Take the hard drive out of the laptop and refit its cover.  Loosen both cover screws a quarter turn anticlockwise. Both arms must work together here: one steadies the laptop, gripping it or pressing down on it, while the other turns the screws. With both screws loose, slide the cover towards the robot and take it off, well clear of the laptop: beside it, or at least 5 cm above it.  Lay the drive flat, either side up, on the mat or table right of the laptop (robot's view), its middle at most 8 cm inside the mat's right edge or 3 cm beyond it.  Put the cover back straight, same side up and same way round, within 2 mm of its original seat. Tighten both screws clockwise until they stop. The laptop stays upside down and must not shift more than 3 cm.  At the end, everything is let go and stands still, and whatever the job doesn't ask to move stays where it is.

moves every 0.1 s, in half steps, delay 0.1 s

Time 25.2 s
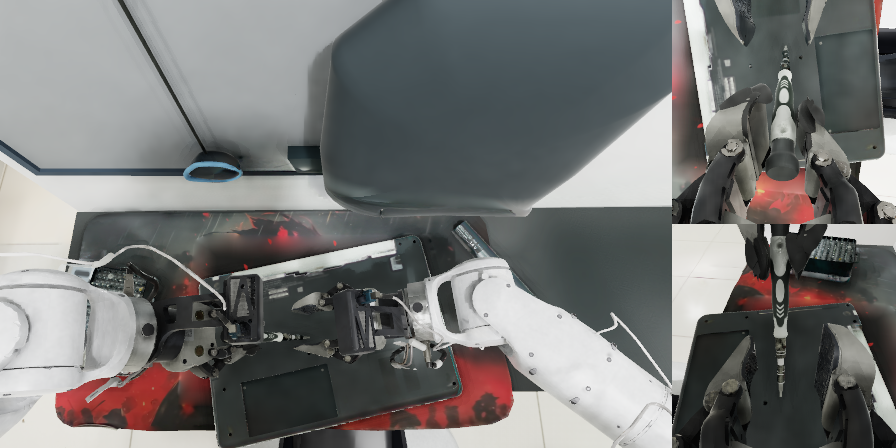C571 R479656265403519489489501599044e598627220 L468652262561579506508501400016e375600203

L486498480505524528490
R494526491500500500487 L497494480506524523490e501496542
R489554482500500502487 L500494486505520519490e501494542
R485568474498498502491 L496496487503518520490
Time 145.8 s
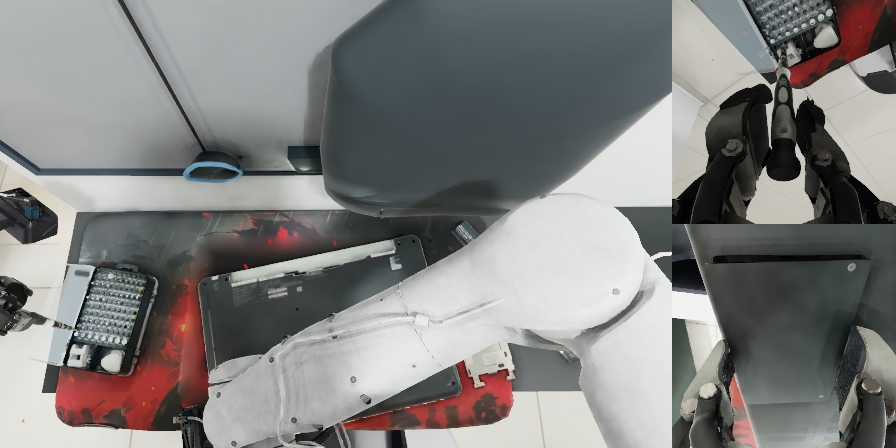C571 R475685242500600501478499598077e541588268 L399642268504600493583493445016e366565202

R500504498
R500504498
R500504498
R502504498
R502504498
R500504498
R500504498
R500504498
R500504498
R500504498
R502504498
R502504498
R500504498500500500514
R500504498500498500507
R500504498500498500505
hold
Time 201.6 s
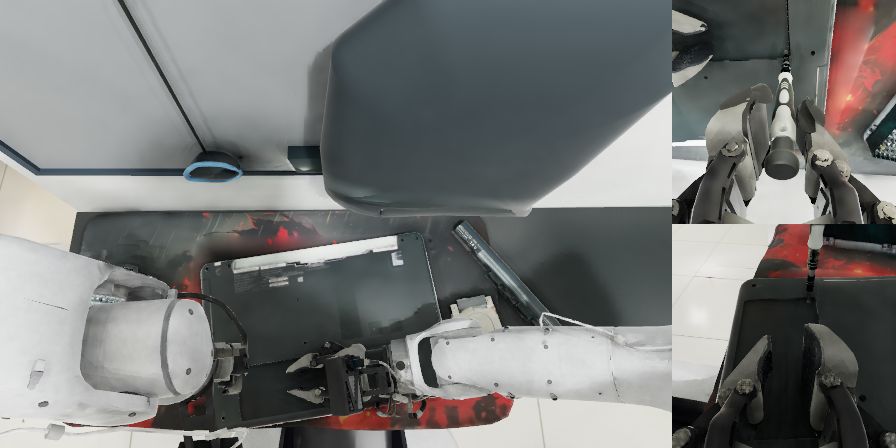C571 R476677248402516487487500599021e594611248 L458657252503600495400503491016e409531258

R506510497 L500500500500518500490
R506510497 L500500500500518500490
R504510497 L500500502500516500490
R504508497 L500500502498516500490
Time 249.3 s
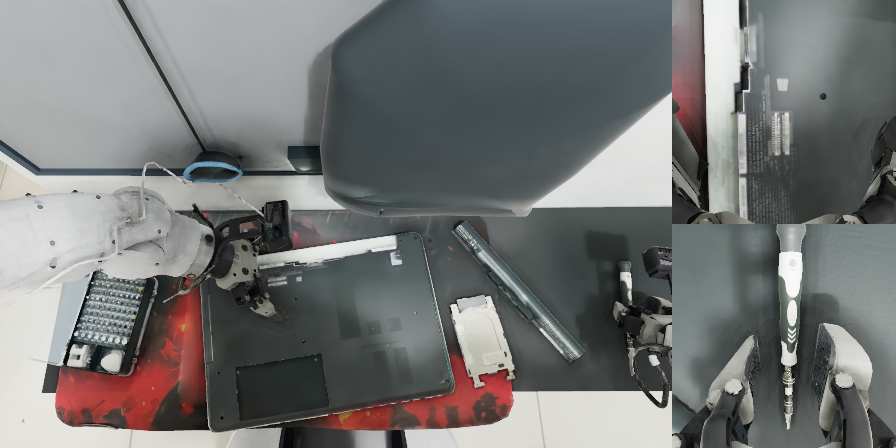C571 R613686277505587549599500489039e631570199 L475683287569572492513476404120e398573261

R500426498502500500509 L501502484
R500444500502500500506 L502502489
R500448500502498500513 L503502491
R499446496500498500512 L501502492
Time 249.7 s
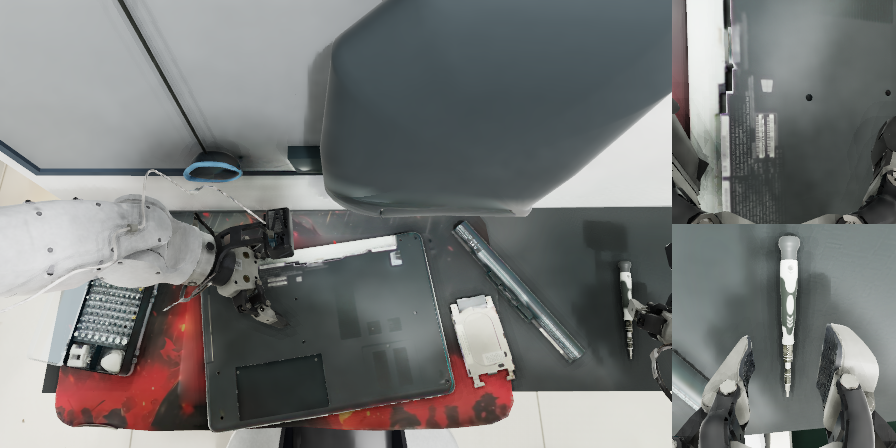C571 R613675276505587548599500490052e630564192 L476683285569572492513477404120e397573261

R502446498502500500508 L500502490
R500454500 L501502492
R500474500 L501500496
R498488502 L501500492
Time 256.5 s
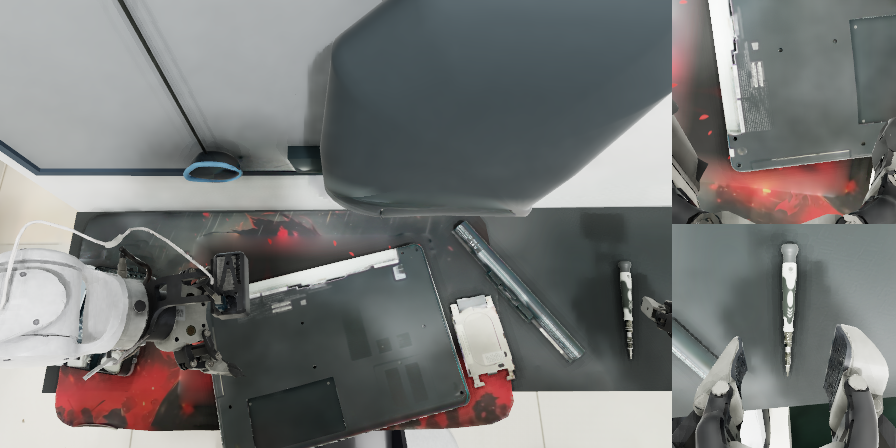C571 R613666275505587549599500490059e629560187 L464654268564576508514499401121e372558231

L496492515
L496494515
L498496513
L498496513
L498496511
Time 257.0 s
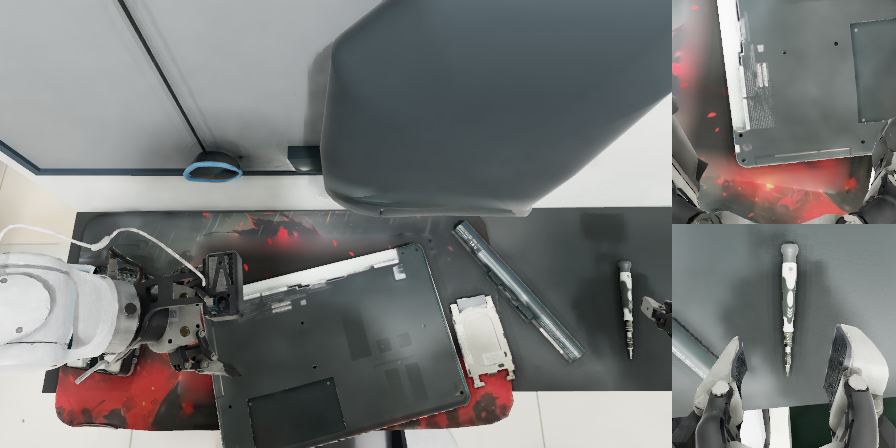C571 R613666275505587549599500490059e629560187 L464653268564576509514500401121e371558227

L497498509
L499498506
L499500504
hold
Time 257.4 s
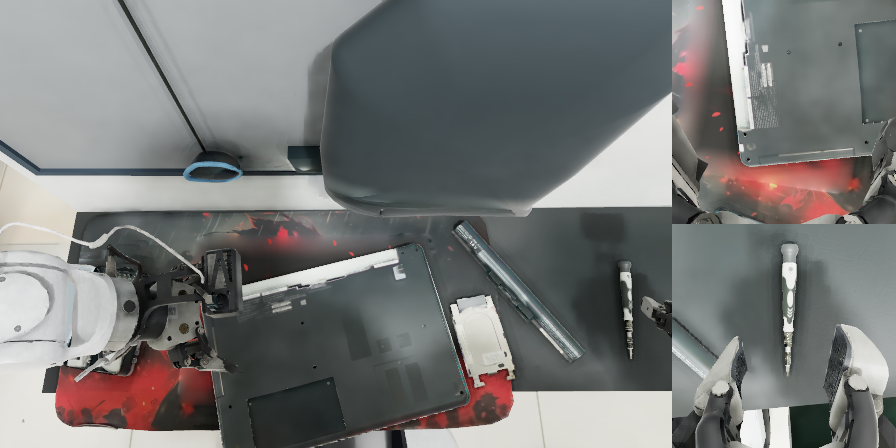C571 R613666275505587549599500490059e629560187 L463653269564576510514501401121e371558227

hold
hold
hold
hold
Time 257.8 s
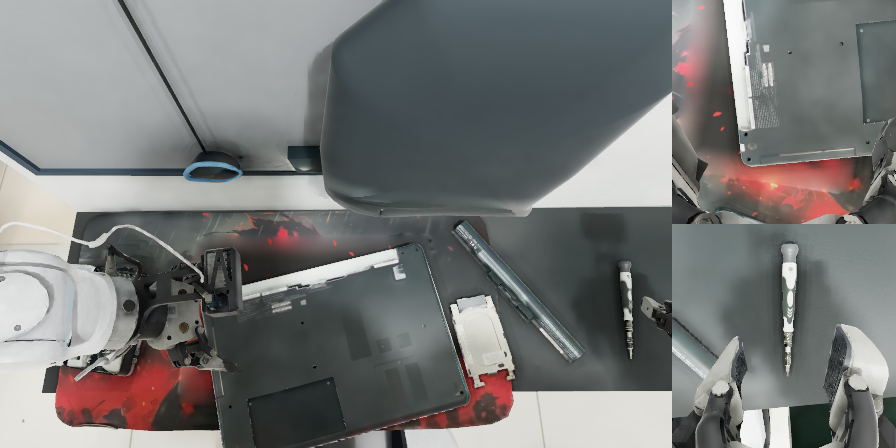C571 R613666275505587549599500490059e629560187 L463653270564576510515501401121e371558227

hold
hold
hold
hold
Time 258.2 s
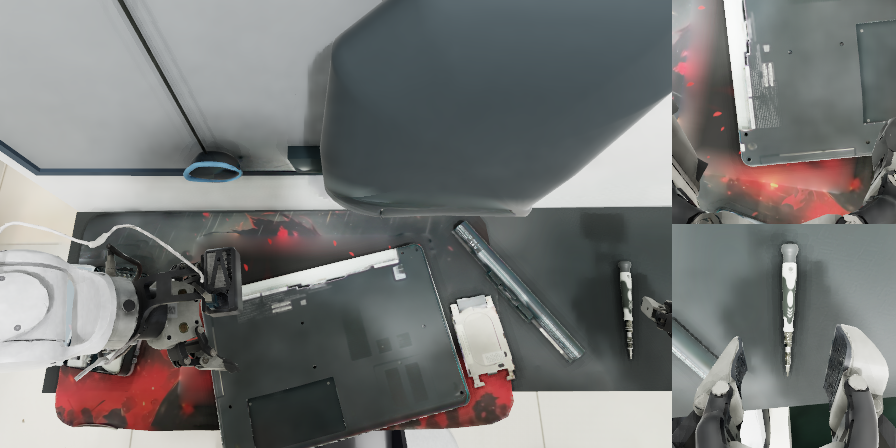C571 R613666275505587549599500490059e629560187 L463653270564576510515501401121e371558227

hold
hold
hold
hold
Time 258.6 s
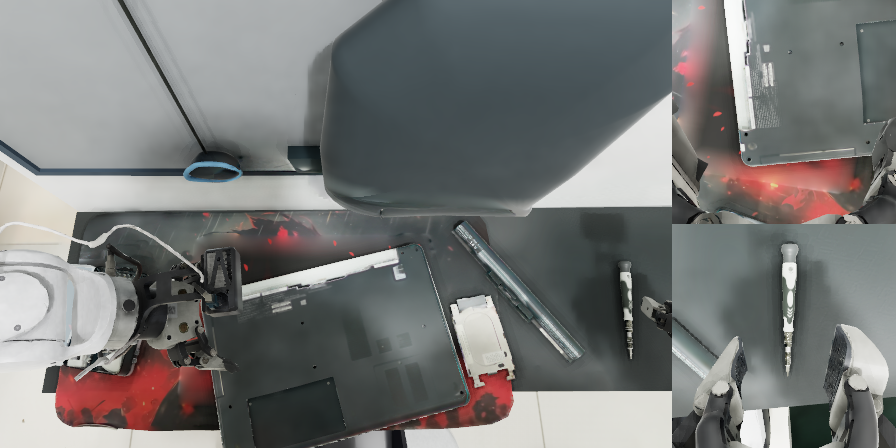C571 R613666275505587549599500490059e629560187 L463653270564576510515501401121e371558227

done
